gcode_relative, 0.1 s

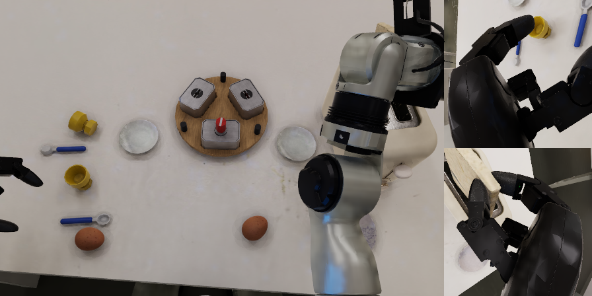R 427 -259 288, 69 14 -71, 23 -97 2, 8, tips 6 79 127, 5 94 124, -40 44 61. L 204 325 137, -13 -73 -67, -97 25 -9, 63, tips -7 -48 133, -8 -121 135, -41 -42 56. Camera 50 -8 677, 45 3 -89, 6 -100 0

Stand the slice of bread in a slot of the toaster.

T1 G91 G1 X0.6 Y0.5 Z-0.7 A0.1 B0.0 C0.0 S3.1
T2 G91 G1 X0.0 Y0.0 Z0.0 A0.0 B0.0 C0.0 S68.4
